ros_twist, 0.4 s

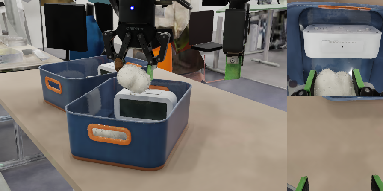R 470 -345 183, 1 -1 -100, 76 65 0, 83. L 439 -92 126, -1 0 -100, 71 -71 -1, 51. Camera 34 -756 327, 51 80 -30, 84 -54 1

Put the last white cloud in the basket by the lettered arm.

right_twist: {linear: {x: 0.000, y: -0.031, z: 0.003}, angular: {x: 0.00, y: 0.00, z: 0.00}}
right_gripper: {position: 0.083}
left_twist: {linear: {x: -0.008, y: -0.058, z: -0.005}, angular: {x: -0.01, y: -0.01, z: 0.24}}
left_gripper: {position: 0.012}
